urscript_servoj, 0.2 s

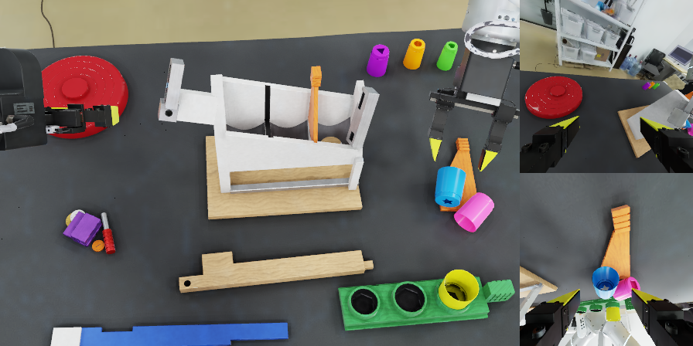R joints -2 -67 21 44 -33 -27 49, 660 -276 69, -63 22 -74, -33 -94 0, 67. L joints 17 -27 -4 114 13 84 26, 690 274 183, 55 -50 -67, -33 -86 38, 85. Camera 182 68 842, 52 -3 -85, -7 -100 0
servoj([-0.0421, -1.1728, 0.3601, 0.7685, -0.5683, -0.4686, 0.8602]) # right
rq_move(55) # right
servoj([0.2940, -0.4773, -0.0737, 1.9899, 0.2214, 1.4699, 0.4603]) # left
rq_move(0) # left

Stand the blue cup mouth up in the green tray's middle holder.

servoj([-0.0595, -1.1662, 0.3593, 0.8110, -0.5726, -0.4344, 0.8611]) # right
rq_move(58) # right
